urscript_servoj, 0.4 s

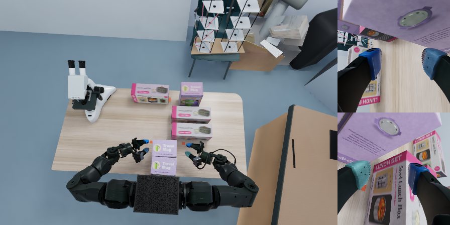R joints 4 70 -52 94 -15 -8 45, 212 -139 170, 43 84 -34, 65 -3 76, 50. L joints -5 -67 41 103 17 -7 -24, 228 86 167, 50 -75 -44, -64 3 -77, 51. Camera 53 -35 1230, 33 0 -94, 2 -100 0
servoj([0.0693, 1.2150, -0.9056, 1.6334, -0.2558, -0.1390, 0.7876]) # right
rq_move(116) # right
servoj([-0.0893, -1.1611, 0.7102, 1.7926, 0.2946, -0.1192, -0.4177]) # left
rq_move(115) # left

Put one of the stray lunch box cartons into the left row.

servoj([0.2035, 1.2068, -0.8737, 1.1948, -0.2172, 0.0038, 1.0498]) # right
rq_move(118) # right
servoj([-0.2172, -1.0130, 0.7194, 1.5908, 0.3744, -0.1832, -0.3528]) # left
